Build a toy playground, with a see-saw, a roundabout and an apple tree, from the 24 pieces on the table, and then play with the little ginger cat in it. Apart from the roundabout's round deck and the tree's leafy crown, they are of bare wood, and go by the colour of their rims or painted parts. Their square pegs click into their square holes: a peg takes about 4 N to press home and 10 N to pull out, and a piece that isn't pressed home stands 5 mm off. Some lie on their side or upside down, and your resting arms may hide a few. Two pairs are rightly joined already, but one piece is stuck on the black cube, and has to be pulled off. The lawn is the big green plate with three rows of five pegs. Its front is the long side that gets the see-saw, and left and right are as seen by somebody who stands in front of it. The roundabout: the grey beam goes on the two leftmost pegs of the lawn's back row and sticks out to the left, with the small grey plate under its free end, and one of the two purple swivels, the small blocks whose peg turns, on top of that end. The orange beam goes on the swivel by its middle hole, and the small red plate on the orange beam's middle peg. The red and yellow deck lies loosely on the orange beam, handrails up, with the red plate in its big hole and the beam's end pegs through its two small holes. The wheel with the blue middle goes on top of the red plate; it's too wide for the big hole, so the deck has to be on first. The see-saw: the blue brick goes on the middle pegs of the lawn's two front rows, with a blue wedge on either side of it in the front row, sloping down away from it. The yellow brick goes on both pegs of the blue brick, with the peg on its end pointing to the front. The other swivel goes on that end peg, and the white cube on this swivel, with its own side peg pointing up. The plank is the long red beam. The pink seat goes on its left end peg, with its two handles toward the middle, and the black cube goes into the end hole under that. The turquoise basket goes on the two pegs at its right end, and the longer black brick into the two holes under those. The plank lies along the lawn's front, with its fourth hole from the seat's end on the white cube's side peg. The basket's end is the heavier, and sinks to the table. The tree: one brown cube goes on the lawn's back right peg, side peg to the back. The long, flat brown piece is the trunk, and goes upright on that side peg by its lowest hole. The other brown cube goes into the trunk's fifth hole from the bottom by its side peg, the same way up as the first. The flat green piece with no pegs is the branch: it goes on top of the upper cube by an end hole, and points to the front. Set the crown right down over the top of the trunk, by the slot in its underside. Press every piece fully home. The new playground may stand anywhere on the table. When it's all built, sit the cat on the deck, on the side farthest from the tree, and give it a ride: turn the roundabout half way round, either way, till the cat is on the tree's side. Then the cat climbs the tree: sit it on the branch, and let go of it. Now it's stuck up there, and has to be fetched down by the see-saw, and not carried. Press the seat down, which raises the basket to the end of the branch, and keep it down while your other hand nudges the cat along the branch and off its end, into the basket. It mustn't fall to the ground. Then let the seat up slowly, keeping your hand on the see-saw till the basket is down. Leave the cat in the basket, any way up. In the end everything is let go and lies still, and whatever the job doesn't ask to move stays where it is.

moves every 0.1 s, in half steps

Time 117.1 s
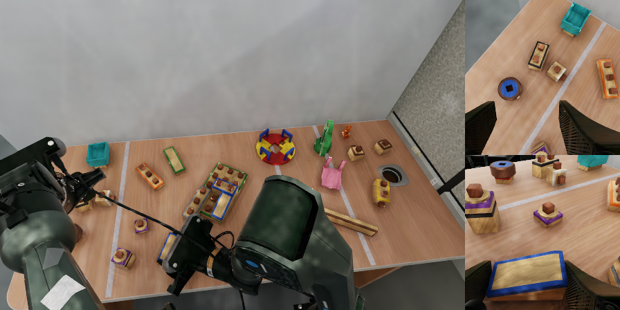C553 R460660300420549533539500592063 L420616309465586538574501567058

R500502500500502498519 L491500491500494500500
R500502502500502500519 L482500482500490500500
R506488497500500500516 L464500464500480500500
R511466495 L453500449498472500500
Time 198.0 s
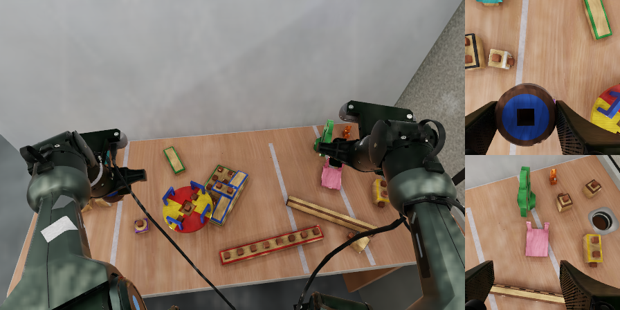C553 R562616334513585551597499476059 L439626320491595530599504516051

L645448482502586504490
L640472471496586500490
L637494465490584497490
L614534472487566495490
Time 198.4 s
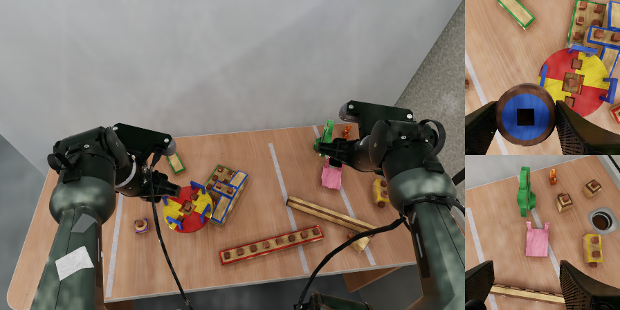C553 R562616334513585551597499476059 L460623318505596529595504470052

L594562482485548494490
L567572497490526495490
L547568511496512498490
L531550515
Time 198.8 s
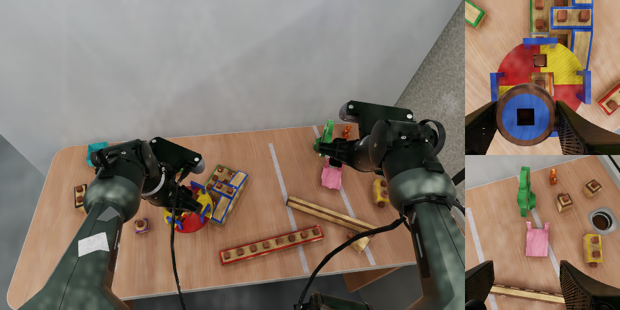C553 R562616334513585551597499476059 L469634317510597521589500454052

L525536515
L519522508
L516514504
L512506499
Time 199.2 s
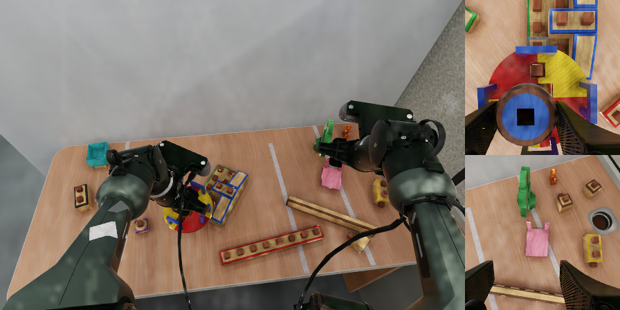C553 R562616334513585551597499476059 L471639319510597522589501454052

L510500497
L508498497
L509498495
L509496495
L509496495
L508496497
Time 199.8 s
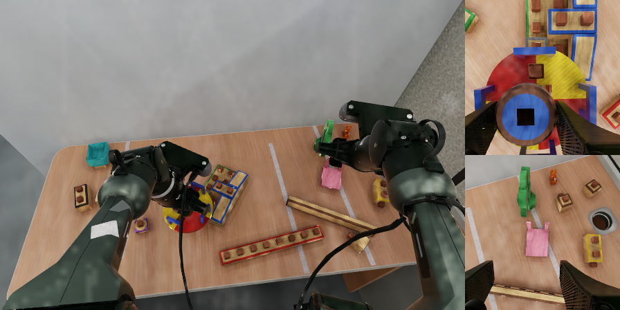C553 R562616334513585551597499476059 L471639319510597522589501454052

L506496497
L504496496
L502496498
hold
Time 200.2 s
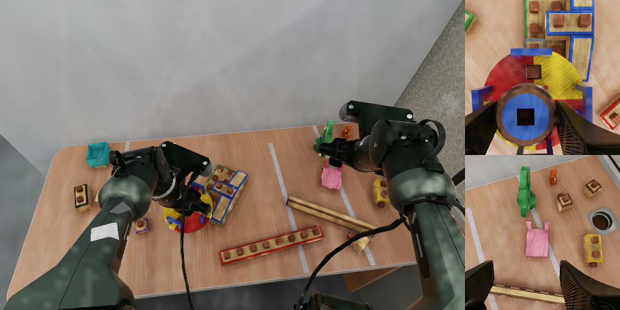C553 R562616334513585551597499476059 L472639319511597522589500454052

hold
hold
L504502498500498500490
L508502501500496500490
L508504501
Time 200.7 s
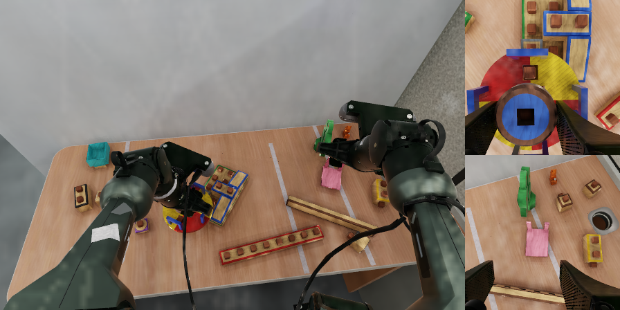C553 R562616334513585551597499476059 L473639319511597522590500456052

L504504502
L500504504
L497504506
L495504506
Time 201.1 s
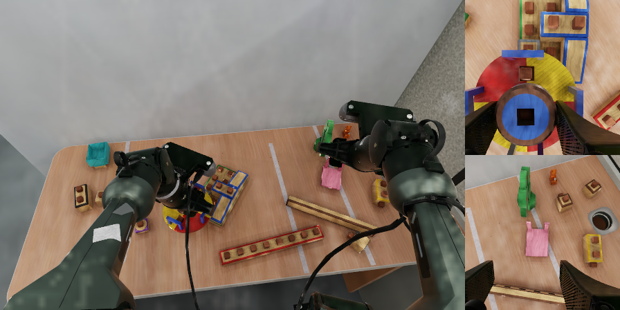C553 R562616334513585551597499476059 L474639318512597522590499456052

L495504506
L495502506
L496502504
L496502504
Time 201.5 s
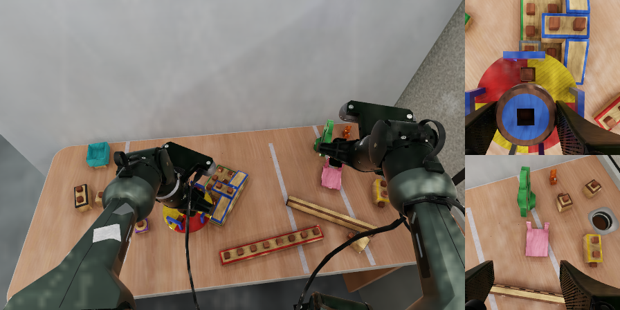C553 R562616334513585551597499476059 L474639319511597522590500456052

L496504502
L498504502
hold
hold
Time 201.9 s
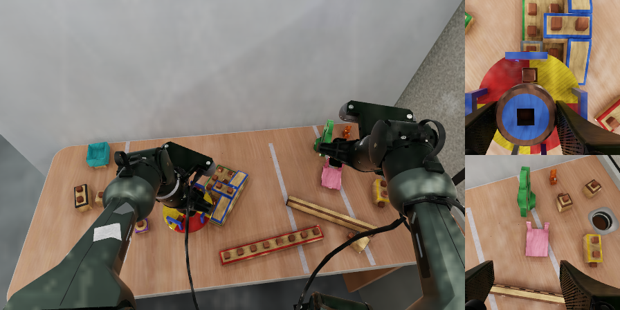C553 R562616334513585551597499476059 L474639319511597522590500456052

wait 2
L500502500
L500504500
L500506500
L500506500
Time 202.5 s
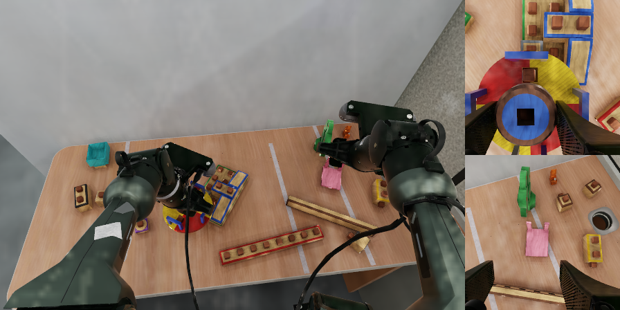C553 R562616334513585551597499476059 L474640319510597522590500456052

L500506500
L500506498
L500506498
L500504496
